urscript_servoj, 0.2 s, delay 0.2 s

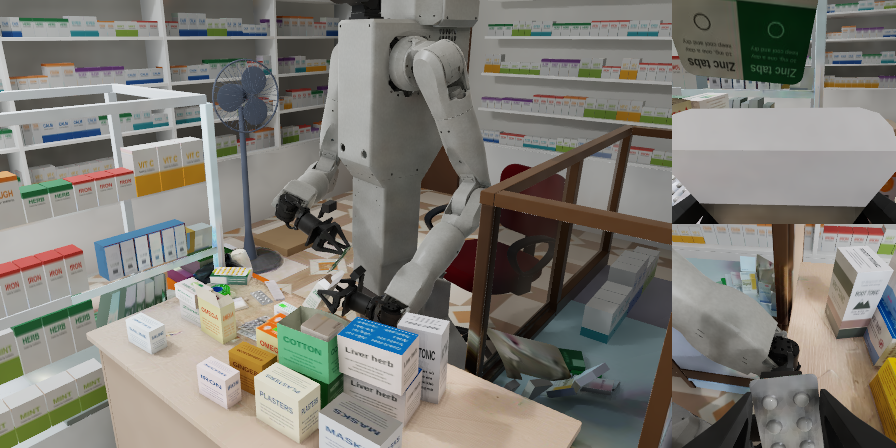R joints -8 -11 45 94 10 -10 74, 314 212 248, -40 82 -41, 90 43 -1, 42. L joints -20 10 5 -74 25 -38 80, 336 163 110, 44 -88 18, -90 -44 0, 69. Torso joints -144. Base. Head 0 66. Camera 1055 1336 813, -51 -79 -34, -84 54 0
servoj([-0.1397, -0.1846, 0.7770, 1.6428, 0.1771, -0.1816, 1.2859]) # right
rq_move(137) # right
servoj([-0.3539, 0.1659, 0.0919, -1.2868, 0.4426, -0.6577, 1.4011]) # left
rq_move(60) # left
set_torso([-0.144])
set_base([0.000, 0.000, 0.0000])
set_head([0.0006, 1.1548])

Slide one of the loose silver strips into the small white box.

servoj([-0.0961, -0.1890, 0.7356, 1.6058, 0.1578, -0.1990, 1.2480]) # right
rq_move(151) # right
rq_move(68) # left
set_head([0.0005, 1.1558])
